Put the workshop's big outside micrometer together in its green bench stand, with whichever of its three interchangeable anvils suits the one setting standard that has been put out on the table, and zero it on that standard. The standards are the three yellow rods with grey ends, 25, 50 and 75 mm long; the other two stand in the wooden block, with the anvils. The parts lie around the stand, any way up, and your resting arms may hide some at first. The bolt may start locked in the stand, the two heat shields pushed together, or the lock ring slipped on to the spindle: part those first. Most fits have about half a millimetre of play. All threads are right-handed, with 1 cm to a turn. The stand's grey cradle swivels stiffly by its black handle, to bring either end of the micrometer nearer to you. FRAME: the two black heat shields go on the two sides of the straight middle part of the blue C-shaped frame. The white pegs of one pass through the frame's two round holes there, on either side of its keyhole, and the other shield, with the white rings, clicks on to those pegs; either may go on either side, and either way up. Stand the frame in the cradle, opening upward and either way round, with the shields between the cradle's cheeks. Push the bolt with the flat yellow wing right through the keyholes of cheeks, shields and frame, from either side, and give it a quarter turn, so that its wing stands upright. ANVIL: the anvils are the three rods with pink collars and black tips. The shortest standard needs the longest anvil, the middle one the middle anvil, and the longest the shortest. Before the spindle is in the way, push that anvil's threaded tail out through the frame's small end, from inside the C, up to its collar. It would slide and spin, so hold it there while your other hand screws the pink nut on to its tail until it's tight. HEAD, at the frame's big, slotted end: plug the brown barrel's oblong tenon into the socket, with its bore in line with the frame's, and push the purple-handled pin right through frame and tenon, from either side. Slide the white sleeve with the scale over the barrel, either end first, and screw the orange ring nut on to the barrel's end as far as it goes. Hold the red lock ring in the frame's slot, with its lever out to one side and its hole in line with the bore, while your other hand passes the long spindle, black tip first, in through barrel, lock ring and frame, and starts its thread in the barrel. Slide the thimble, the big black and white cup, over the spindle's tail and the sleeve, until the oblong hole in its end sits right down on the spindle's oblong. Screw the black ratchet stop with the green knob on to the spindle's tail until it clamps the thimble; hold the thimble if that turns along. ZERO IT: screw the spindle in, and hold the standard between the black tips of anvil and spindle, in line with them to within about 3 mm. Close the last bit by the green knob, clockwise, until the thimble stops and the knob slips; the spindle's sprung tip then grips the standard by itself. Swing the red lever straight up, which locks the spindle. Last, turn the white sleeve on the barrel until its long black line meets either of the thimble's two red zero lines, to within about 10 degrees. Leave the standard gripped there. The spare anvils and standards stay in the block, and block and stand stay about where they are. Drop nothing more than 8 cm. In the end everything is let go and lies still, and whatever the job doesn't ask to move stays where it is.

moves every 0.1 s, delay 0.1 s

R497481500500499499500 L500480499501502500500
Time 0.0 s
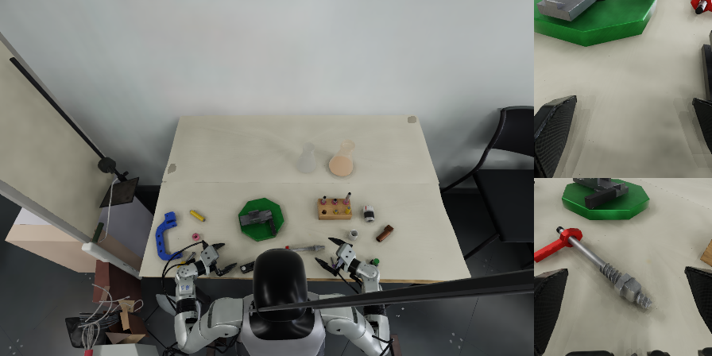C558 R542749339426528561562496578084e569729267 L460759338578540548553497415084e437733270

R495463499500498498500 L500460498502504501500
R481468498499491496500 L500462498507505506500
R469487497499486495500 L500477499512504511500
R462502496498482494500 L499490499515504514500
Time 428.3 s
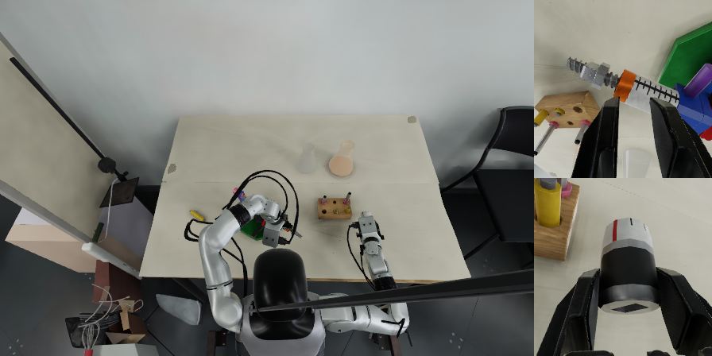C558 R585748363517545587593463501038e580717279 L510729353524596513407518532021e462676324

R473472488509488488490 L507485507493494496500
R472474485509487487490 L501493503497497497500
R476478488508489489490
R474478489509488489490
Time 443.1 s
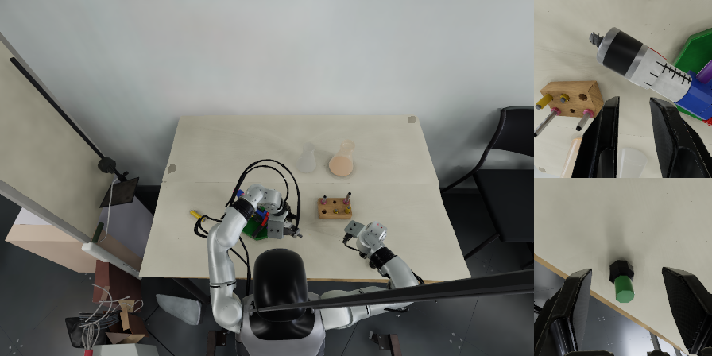C558 R581748334512599499570492571050e582696296 L512724355527596507406525524021e467677325

R512503492496505500500
R511502494497505500500
R510502494497504500500e499492500
R509502495498504499500e499492500
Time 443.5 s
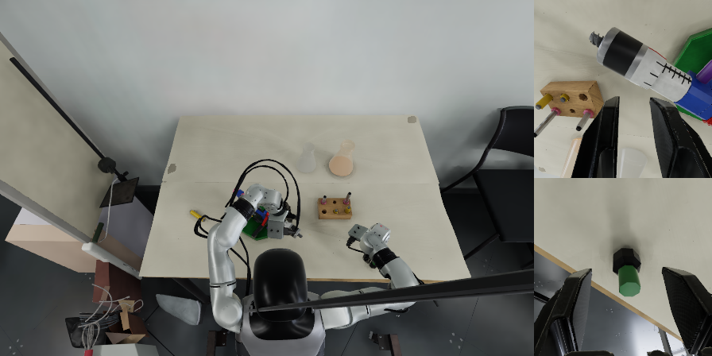C558 R584750330512599492572496570050e582696295 L512724355527596507406525524021e467677325

R509502495498504500500
R508504493497504500500
R508500497499504500500
R506499498500504499500
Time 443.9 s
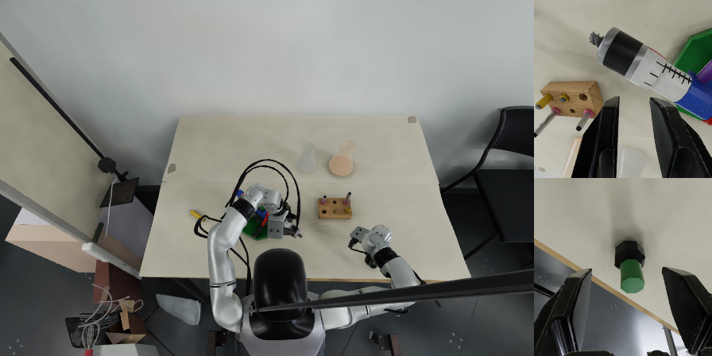C558 R586752329512599488573499568050e582694295 L512724355527596507406525524021e467677325

R505498500500503499500
R504497500
R504497501
R504497502
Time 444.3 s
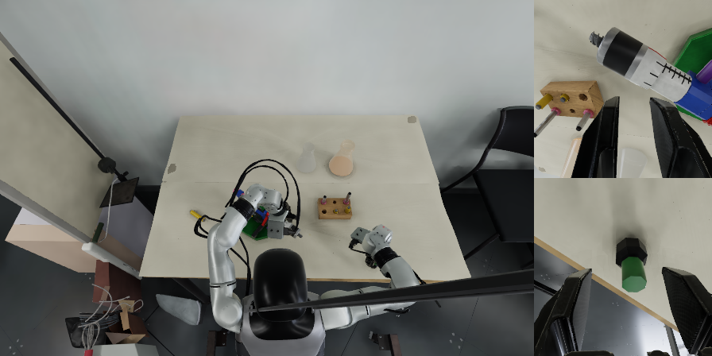C558 R586752328512598487573500568050e582694295 L512724355527596507406525524021e467677325

R504497502
R502497502
R501498501
hold
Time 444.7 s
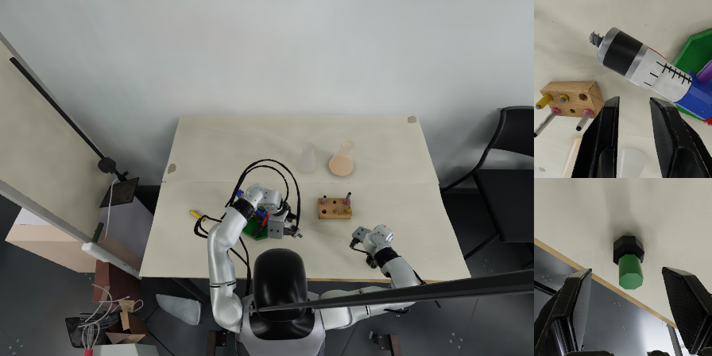C558 R587752328512598487575499567050e582694295 L512724355527596507406525524021e467677325

hold
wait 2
R502509498500501500500
R504515497500503499500
R502516498
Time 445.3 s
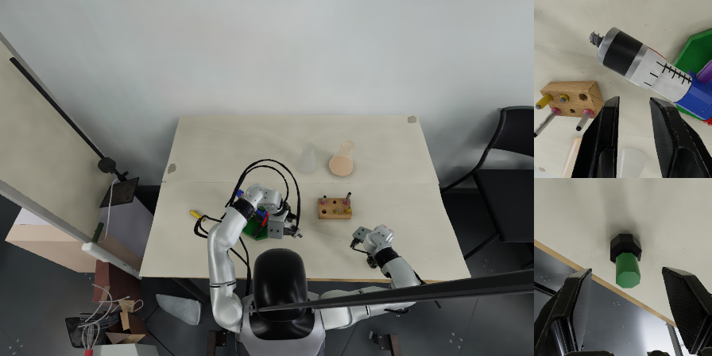C558 R588753328514598488575498566050e582695295 L512724355527596507406525524021e467677325

R500514498
R500513498
R500512498
R499511499
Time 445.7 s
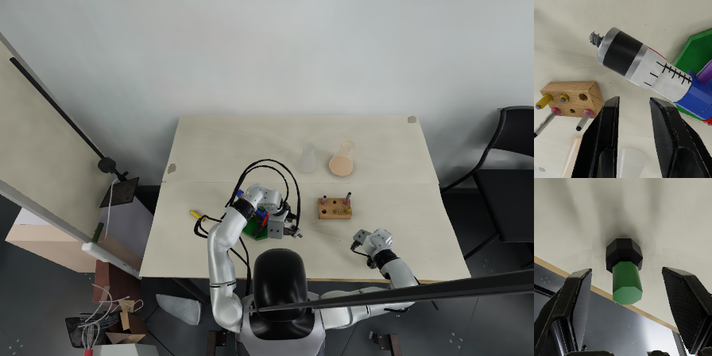C558 R589757327515598488576497564050e582697295 L512724355527596507406525524021e467677325

R499511498499501501500
R498511498
R499510497
R499508497
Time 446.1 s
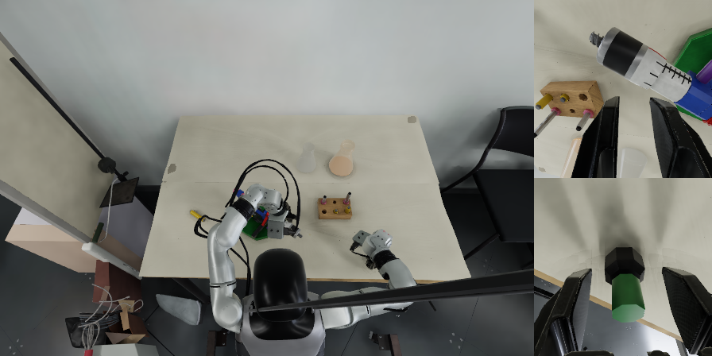C558 R589760327514598488577497564050e582699295 L512724355527596507406525524021e467677325

R499507498
R498505498
R498504498
R498503498499500501460
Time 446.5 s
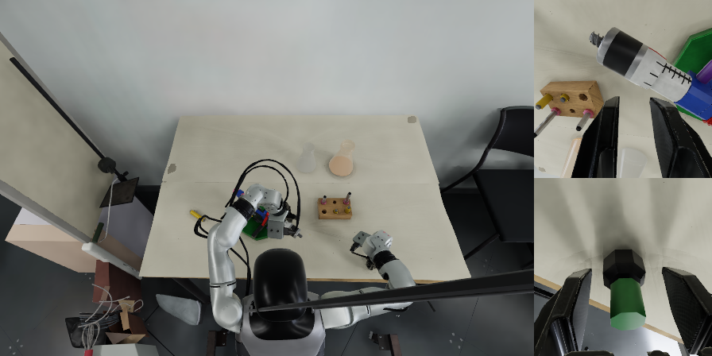C558 R590761327514598488577497563050e582700295 L512724355527596507406525524021e467677325

R498503498499500501460
R498503498499499501464
R498503498499500501473
R498503498499500501473
